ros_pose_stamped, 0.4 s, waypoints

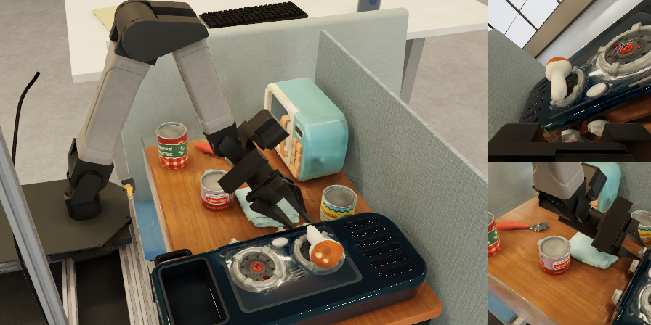R 380 -131 28, 27 -91 -33, -76 1 -65, 25. Camera 52 -715 692, 26 74 -62, 95 -33 1
pose: {position: {x: 0.3800, y: -0.1310, z: 0.0277}, orientation: {x: 0.425, y: -0.696, z: 0.560, w: 0.148}}
gripper: {position: 0.0247}

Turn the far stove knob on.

pose: {position: {x: 0.3771, y: -0.1310, z: 0.0254}, orientation: {x: 0.463, y: -0.689, z: 0.531, w: 0.170}}
gripper: {position: 0.0218}
